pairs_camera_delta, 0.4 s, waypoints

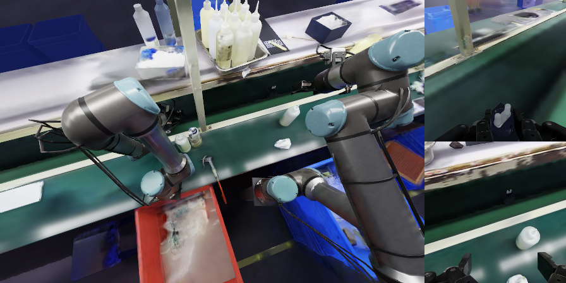R 390 -211 578, 3 -9 100, 100 0 -3, 87. L -239 -207 960, 39 -39 84, 88 42 -21, 33. Camera 873, -2 -41 -91

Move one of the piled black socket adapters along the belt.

L: position x=-2 y=+2 z=+5 rotation rx=+0.0 ry=-0.8 rz=-0.3 grip=+23
